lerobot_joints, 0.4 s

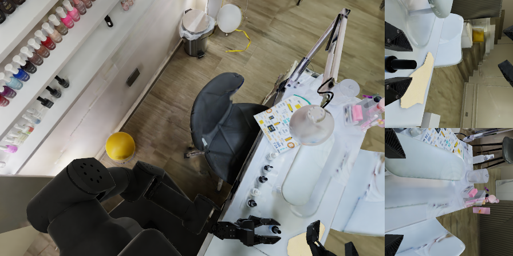R joints 3 -19 -20 -140 -3 77 37, 485 -331 210, 80 22 -56, 27 -96 0, 108. L joints -17 3 -75 -77 18 0 28, 359 -274 59, 71 -67 -21, -69 -73 0, 43. Camera 223 78 977, 15 19 -97, 77 -64 0
{"right_j1.pos": 2.8, "right_j2.pos": -19.5, "right_j3.pos": -20.5, "right_j4.pos": -139.5, "right_j5.pos": -2.7, "right_j6.pos": 77.0, "right_j7.pos": 37.0, "right_grip.pos": 100, "left_j1.pos": -16.7, "left_j2.pos": 2.5, "left_j3.pos": -75.5, "left_j4.pos": -77.4, "left_j5.pos": 18.3, "left_j6.pos": 0.0, "left_j7.pos": 27.6, "left_grip.pos": 40}

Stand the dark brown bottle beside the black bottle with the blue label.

{"right_j1.pos": 2.8, "right_j2.pos": -19.5, "right_j3.pos": -20.5, "right_j4.pos": -139.5, "right_j5.pos": -2.7, "right_j6.pos": 77.0, "right_j7.pos": 37.0, "right_grip.pos": 100, "left_j1.pos": -16.5, "left_j2.pos": 8.8, "left_j3.pos": -75.0, "left_j4.pos": -98.3, "left_j5.pos": 21.0, "left_j6.pos": 14.7, "left_j7.pos": 32.8, "left_grip.pos": 41}
